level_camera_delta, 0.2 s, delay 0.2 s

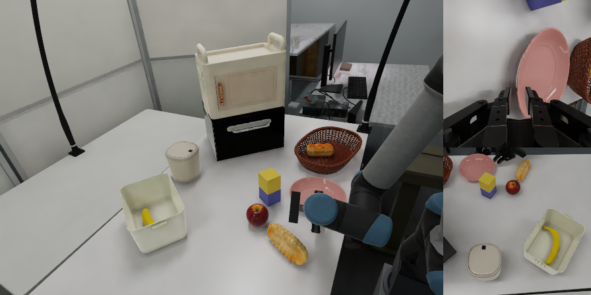R 249 701 662, 22 73 65, 23 -69 69, 20. Camera 758, -5 53 85, 100 10 0

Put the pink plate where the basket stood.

R502509510500500500500
